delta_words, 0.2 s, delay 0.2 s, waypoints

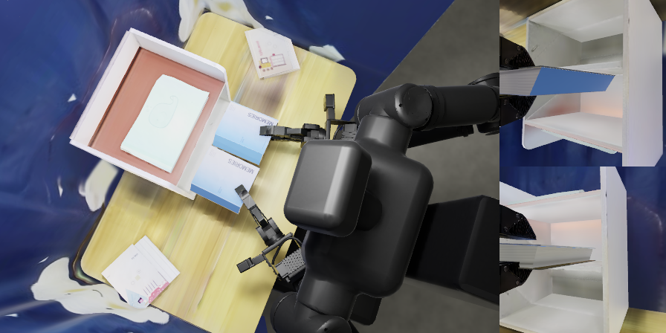R 40 1080 292, -99 4 10, 4 100 -1, 26. L -25 1077 124, -57 3 82, -4 -100 2, 28. Camera 1287, 0 98 18, 100 0 0

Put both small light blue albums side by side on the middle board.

R left 73 down 2 away 31 tipaway 0 close 18 L left 75 down 4 away 35 tipleft 1 close 10
